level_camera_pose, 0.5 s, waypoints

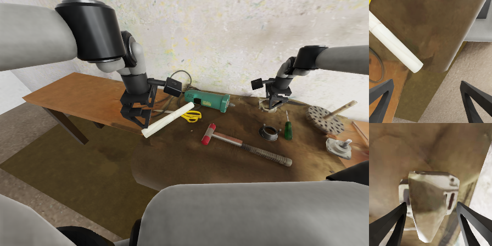R 388 375 492, 4 99 10, 20 -10 97, 67. L -121 258 292, 0 100 3, 0 3 -100, 89. Base. Camera 411, -2 72 70, 100 3 0
R597594373504599510520490597067 L470565323500600503500503400089 B500500500

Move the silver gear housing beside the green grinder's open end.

R596594373504599510520489597000
